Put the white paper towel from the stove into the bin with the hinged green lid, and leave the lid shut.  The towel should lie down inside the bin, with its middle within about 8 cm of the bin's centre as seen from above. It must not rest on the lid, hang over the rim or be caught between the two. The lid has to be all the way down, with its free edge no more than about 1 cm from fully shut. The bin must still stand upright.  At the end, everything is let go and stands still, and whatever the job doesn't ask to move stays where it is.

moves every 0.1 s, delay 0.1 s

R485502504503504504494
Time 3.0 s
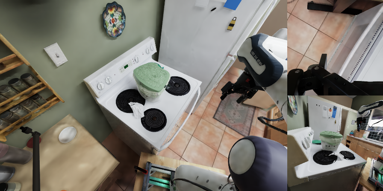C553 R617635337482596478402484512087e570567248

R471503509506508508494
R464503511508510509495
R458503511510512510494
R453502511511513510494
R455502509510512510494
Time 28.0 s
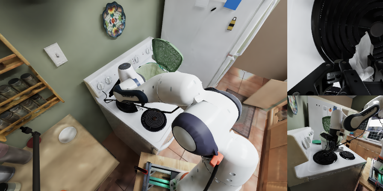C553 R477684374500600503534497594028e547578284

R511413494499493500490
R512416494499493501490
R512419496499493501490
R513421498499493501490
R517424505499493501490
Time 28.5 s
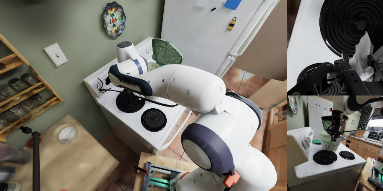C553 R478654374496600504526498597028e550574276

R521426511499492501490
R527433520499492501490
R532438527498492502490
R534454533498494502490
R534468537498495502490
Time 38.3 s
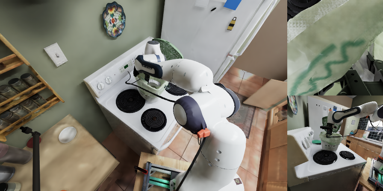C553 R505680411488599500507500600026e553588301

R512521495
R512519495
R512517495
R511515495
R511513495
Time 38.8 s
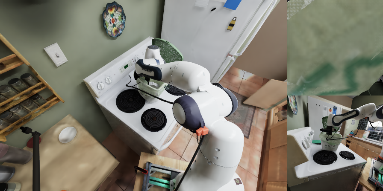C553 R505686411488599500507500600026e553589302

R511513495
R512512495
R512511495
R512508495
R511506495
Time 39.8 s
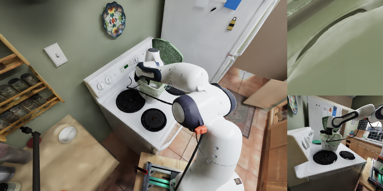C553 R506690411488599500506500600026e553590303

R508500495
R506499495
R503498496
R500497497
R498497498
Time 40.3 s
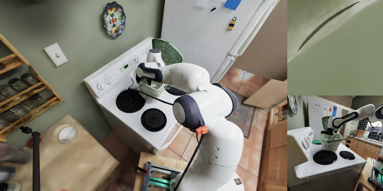C553 R509691410489599500505500600026e554589302

R497498499
R497498500
R497499500
R497500500
R497500500
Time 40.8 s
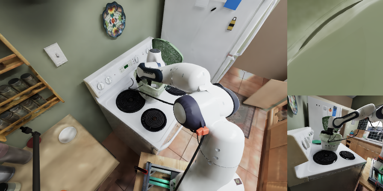C553 R509690410489599500505500600026e554588302

R497500500
R497500500
R497500500
R498500500
hold
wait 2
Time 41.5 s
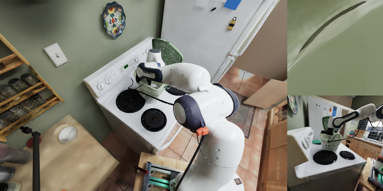C553 R508690409489599500505500600026e554588302

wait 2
R500500501500500500540
R500500501500500500540
R500500501500500500540
R500500501500500500540
R500500501500500500540
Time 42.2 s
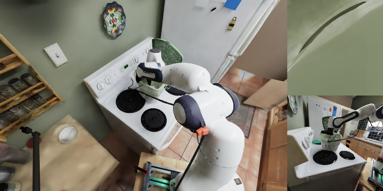C553 R508690409489599500505500600051e554588302

R500500501500500500535
R500500501500500500527
R500500501500500500519
R500500501500500500511
hold
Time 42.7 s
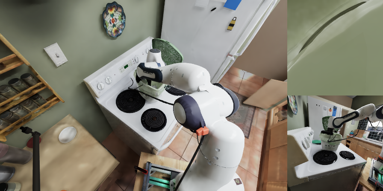C553 R508690409488599500505500600087e554588302

hold
hold
hold
hold
hold
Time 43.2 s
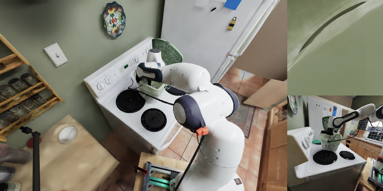C553 R508690409488599500505500600087e554588302

hold
hold
R500477499
R500452498
R501430495
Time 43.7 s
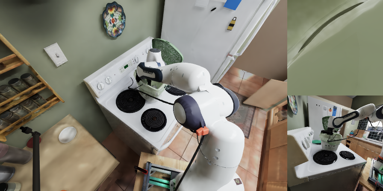C553 R508687411488599501505499600087e554587300

R501416490
R503412485
R504415483
R506419481
R507422481
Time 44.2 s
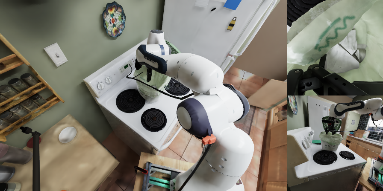C553 R509655408488599502504498600087e555583294

R506447485
R504471490
R503491493
R503502495497501500500
R503503496497501500500
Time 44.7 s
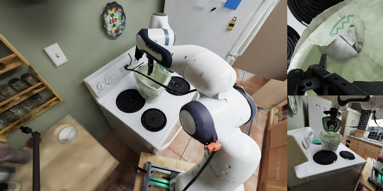C553 R510641406488599502504498600087e555580291

R502503496
R502502497
hold
hold
hold
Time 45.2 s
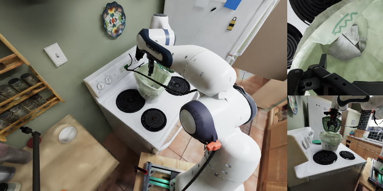C553 R511642405488599500504501600087e556580291

hold
hold
hold
hold
hold
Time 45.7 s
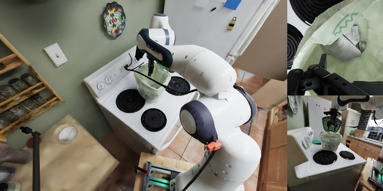C553 R510642405488599500505501600087e556579290

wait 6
R506491489502506506500
R512483478504511512500
R520475467507516516492
R527471457509518517492
R532471449509519517491
R534474446509520517500
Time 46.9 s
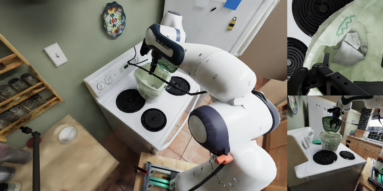C553 R513633399469595507521500598078e560574278

R539479450509519516493
R542482455509518515500
R537489464508514511500
R538490468508514511500
R538489471509514512500
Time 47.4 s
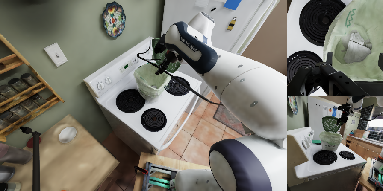C553 R525622387454587521542500591071e563567254

R535490475508512511500
R539488474509513512492
R540486474509514513492
R536488477508512511494
R540488483508513511500
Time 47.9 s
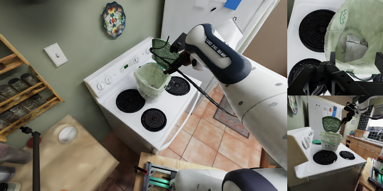C553 R536615380445577534555503583063e564567240

R543488490508514512500
R538493494508512510500
R539496504507511510495
R539498513507510509495
R539498520506510509500
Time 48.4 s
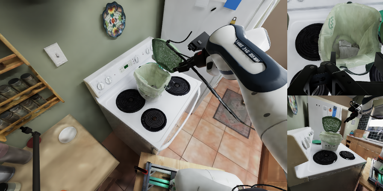C553 R549609381440566546566508575058e566568233

R532502517505508506500
R529503518504507505500
R526502519504506504500
R525500520504506503500
R524500519504505503500
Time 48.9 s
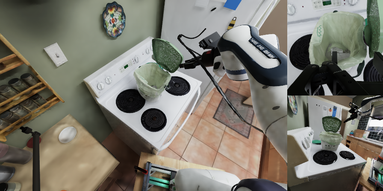C553 R557608386439559552571512570058e567568236

R522501517504505502500
R520502514504504501500
R519502512503504501500
R518502511503504501500
R518502511503504501500
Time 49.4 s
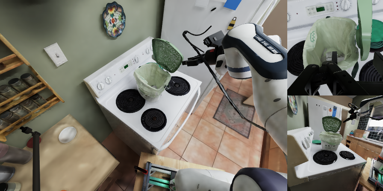C553 R561606390438556555573513567058e568567239

R518502511503504501500
R516503509503503500500
R514504507503503499500
R512505505502502499500
R511505504502502499500
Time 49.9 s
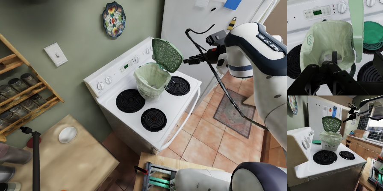C553 R563606392438555557573514566058e568567241

R511505503502502499500
R511504503502502499500
R509504502
R505504501
R502503500
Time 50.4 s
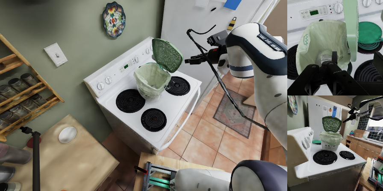C553 R565606393440554558575513565058e569567241

R499502499
R498502498
R498501497
R498501498
R498500498
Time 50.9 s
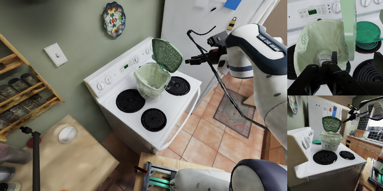C553 R566607393440555558575512565058e569567241

R498499498
R499498498
R499498497
R500498497
R500499498
hold
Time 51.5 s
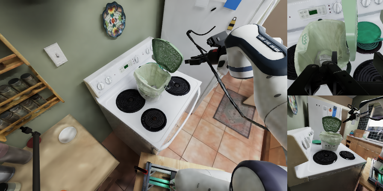C553 R565607393440554559575512565058e569567241

hold
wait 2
R490504512501500501494
R481507522502501502494
R472510532503501503495
R469512528508500500491
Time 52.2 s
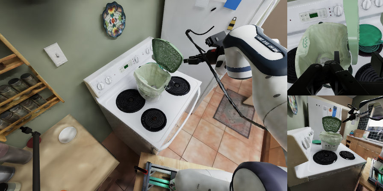C553 R561607396439551560575513565052e569567241

R468512521513499496491
R470510506517497492487
R472508492520497489495
R474506482522496487492
R474505475523495486500
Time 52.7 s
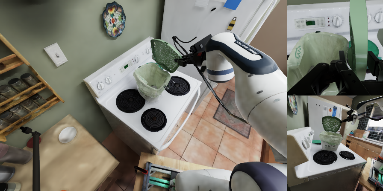C553 R550611400441543569574493567037e569567241

R474507471523494486493
R474509471523494485500
R475511473523493485500
R475513475523493484500
R477514477522492484500
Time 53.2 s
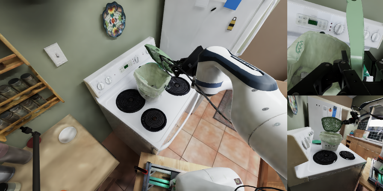C553 R540615392442531575565462566030e570569232

R478515478522492483500
R479516480522492483500
R479517482522491482500
R480519483521491482500
R480519484521490482500
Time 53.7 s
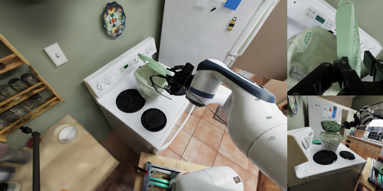C553 R533624384441524577548434558030e571569228

R480519486521489482500
R482519487521488482500
R484520490520488482500
R487521492520489482500
R491514497515492488500
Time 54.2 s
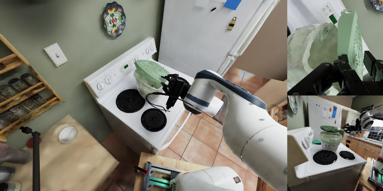C553 R527634378436521574523413544030e571569228

R492514500513492488500
R493513502512493489500
R493513503512493489500
R494510504509494492500
R495508504508495493500
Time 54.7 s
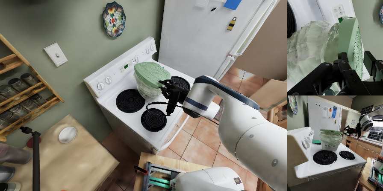C553 R525641376433521571507406534030e569569230

R496506504508495494500
R496506504508496494500
R497505504507496495500
R497506504507497495500
R498505504507497495500
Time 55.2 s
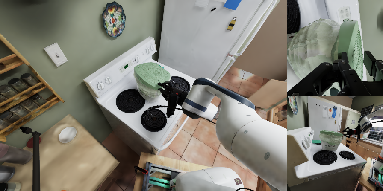C553 R524645375432521570499404528030e569569231

R498503504506498496500
R499500505504498498500
R498498505503499499500
R498496506503499500500
R498496506503499500500
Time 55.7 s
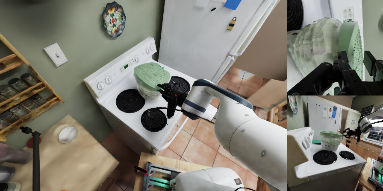C553 R524647375432522570495403526030e568568232

R499496506
R499496505
R499497505
R499498505
R499498504
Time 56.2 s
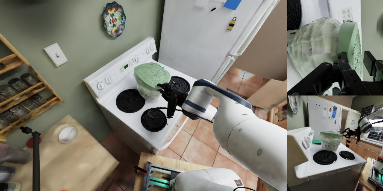C553 R524646375432520570495403523030e567568233

R499498504
R500499502
R500499501
hold
hold
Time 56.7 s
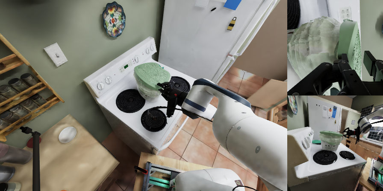C553 R524646376432520570495403523030e567568233

hold
R504501494500500499500
R508503488501500498500
R514506481502500497500
R519508474503500496500
R521502468499499493520
R520496465496498491520
R517490466494498490517
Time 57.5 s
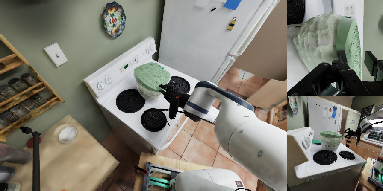C553 R529648373433524570489403523042e566569229

R514489471494499492508
R515488469491500489537
R517489466488500485536
R514493472490501488535
R511494479494502492526
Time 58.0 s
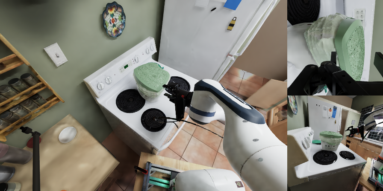C553 R533642366435540565475408531069e567573217

R508501484497502496518
R507507488497502497510
R507508490497502498500
R506507491497502498500
R505503493498501498500
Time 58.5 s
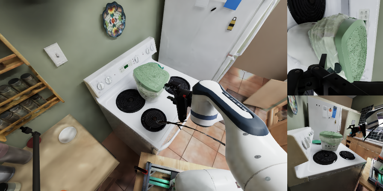C553 R534642363437543565473410533087e566575212

R503500494
R501499496
hold
hold
hold
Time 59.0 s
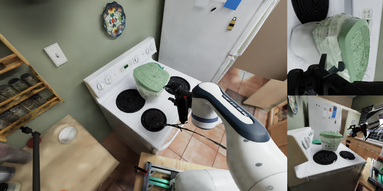C553 R535642361438544565472410534087e566576210

R500501502
R500501502
R500500502
R500500502
R500500502
R500500502
R500500502
R500500502
R500500502
R500500502
R500499502
R500499502
R500499502
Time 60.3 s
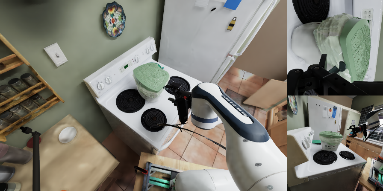C553 R535643361438544565472410534087e566576210

hold
hold
hold
hold
hold
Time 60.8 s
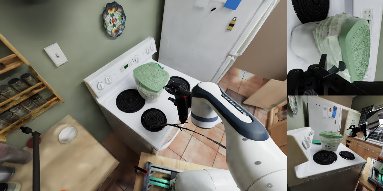C553 R535643362438544565472410534087e566576210

hold
hold
hold
hold
hold
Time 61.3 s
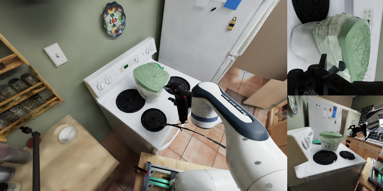C553 R535643362438544565472410534087e566576210

hold
hold
hold
hold
hold
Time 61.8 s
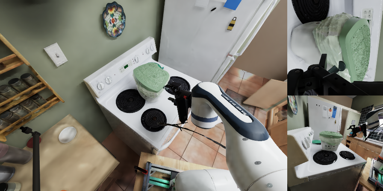C553 R535643362438544565472410534087e566576210

done
